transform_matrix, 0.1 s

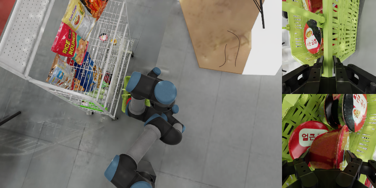R 207 -455 -743, 46 47 -76, 54 53 65, 73. L 61 -282 -704, 72 8 -69, -67 -14 -73, 18. Camera 61 18 1297, 5 -20 -98, -97 -25 0
right matrix: -0.705 0.542 0.457 0.207 0.709 0.527 0.468 -0.455 0.013 0.655 -0.756 -0.743; gripper: 0.073
left matrix: 0.155 -0.673 0.723 0.061 -0.987 -0.141 0.081 -0.282 0.047 -0.726 -0.686 -0.704; gripper: 0.018

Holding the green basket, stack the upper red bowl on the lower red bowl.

right matrix: -0.704 0.543 0.459 0.207 0.710 0.526 0.468 -0.456 0.013 0.655 -0.755 -0.743; gripper: 0.058
left matrix: 0.155 -0.673 0.723 0.061 -0.987 -0.140 0.081 -0.282 0.046 -0.726 -0.686 -0.704; gripper: 0.000
